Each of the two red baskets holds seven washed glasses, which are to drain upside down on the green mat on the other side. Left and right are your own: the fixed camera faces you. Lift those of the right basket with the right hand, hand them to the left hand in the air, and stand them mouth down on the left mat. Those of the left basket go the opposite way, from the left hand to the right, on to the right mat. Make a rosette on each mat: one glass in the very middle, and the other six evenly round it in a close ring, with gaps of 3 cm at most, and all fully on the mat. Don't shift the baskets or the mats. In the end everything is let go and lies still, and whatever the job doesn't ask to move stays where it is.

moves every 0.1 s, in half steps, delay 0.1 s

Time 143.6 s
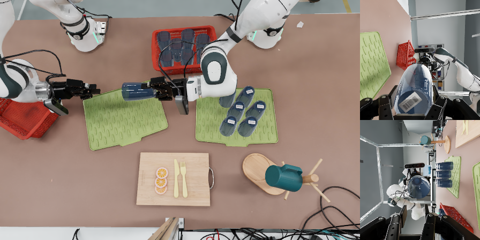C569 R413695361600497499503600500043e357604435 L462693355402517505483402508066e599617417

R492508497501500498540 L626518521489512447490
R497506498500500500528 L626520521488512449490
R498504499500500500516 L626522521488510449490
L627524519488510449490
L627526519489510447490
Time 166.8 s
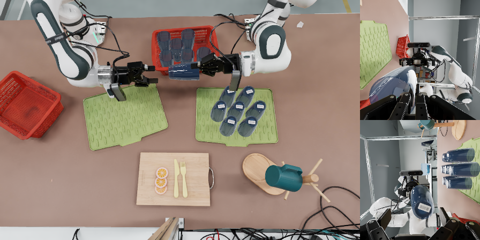C569 R478688371600500498500600502090e374600446 L509682375400508502492400500007e616595452

R519496487 L488474456500498510494
R517498487 L488476462500498510494
R515498486 L488476469498498509494
R513498485 L491476476498498509494
R512500487 L491476478498498509494
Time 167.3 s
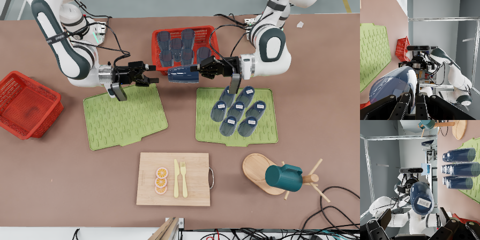C569 R479687371600500499500600501090e374600446 L508682372400508502492400500007e614596450

R510504490 L491476478498498509494
R508508493 L491476478498498509494
R505510494 L493480480498498509494
R501510496 L493488485500500507494
R500506497 L496496492
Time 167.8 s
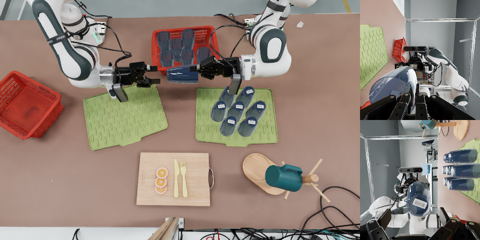C569 R480687370600500499500600501090e375601445 L508679369400504501496400500007e614596450

L497502498
R499496502
R498494503
R498494503 L499498504
R498494503 L499496504
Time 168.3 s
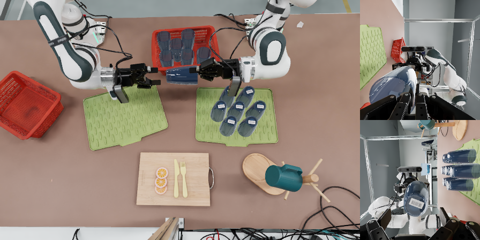C569 R480688369600500499500600502090e375601444 L507679368400503502497400499007e613596448

R498494503 L500496503
R498496503 L500498503
R498496503
R498496503
R496496502
R496498502
R496498502
R496498502
R496498502
R496498502
R496498502
R498498503
R498498503
R509498504
R522500504
R545500503498502499500
R564500500498504496500
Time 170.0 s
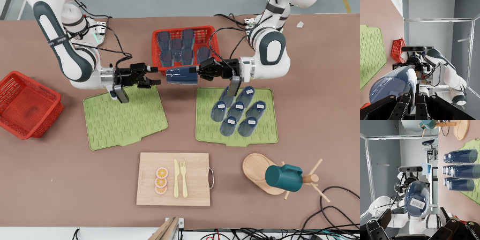C569 R481688369600499499501600501090e376601444 L507679369400503502497400500007e612596448

R577504497
R580510492
R575516486
R569520481
R558524478
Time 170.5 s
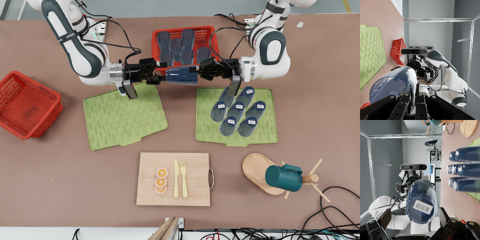C569 R491685372600497498503600499090e378602445 L507679369400503502497400500007e613596448

R549526477
R538526478
R531524478
R524524481
R523522482
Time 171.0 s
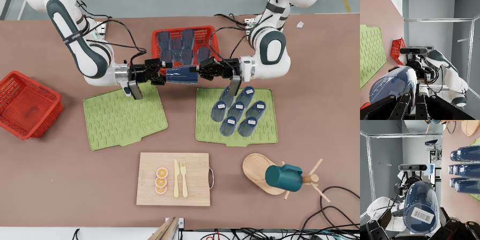C569 R495685371600497498503600499090e380603443 L507679369400503502497400500007e613596449

R523522482502502501460
R523522482502502501460
R521520485502502501460
R517512490501500498460
R512502494501500498460 L496502505
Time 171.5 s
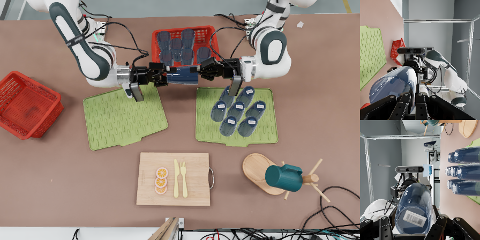C569 R497687369600498497502600500066e381604442 L508679368400503501497400500007e613596449

R507500498500500500460 L491500506
R504498501500500500460 L488498509
R503496502 L487496511
R503496502 L487496511
R503496502 L487496511
R503496502 L487496511
R503496502 L488496509500502500530
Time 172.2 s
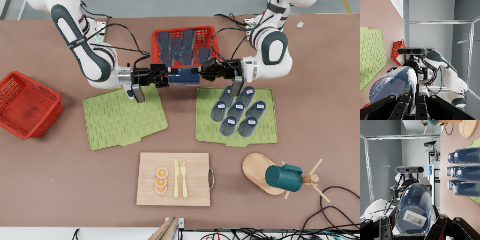C569 R497688369600498497502600500066e382605440 L509679368400503500497400500007e613596449

R503496502 L490496510500502500530
R489498502 L503496510500502500530
R472498502 L522498504500502500516
R440498501 L554502497
R416498500 L578506498
